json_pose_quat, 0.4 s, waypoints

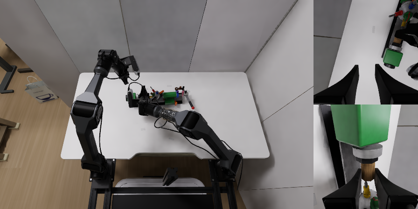R 406 104 77, 69 5 -72, 72 6 69, 21. L 460 196 232, 29 -18 -94, -91 -36 -21, 27. Camera -126 32 1012, 46 0 -89, 0 -100 0
{"right": {"position": [0.406, 0.104, 0.077], "rotation": [0.254, 0.628, 0.683, 0.272], "gripper": 0.021}, "left": {"position": [0.460, 0.196, 0.232], "rotation": [0.009, -0.806, 0.566, -0.171], "gripper": 0.027}}

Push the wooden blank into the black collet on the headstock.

{"right": {"position": [0.403, 0.108, 0.077], "rotation": [0.258, 0.630, 0.682, 0.268], "gripper": 0.011}, "left": {"position": [0.461, 0.196, 0.232], "gripper": 0.030}}
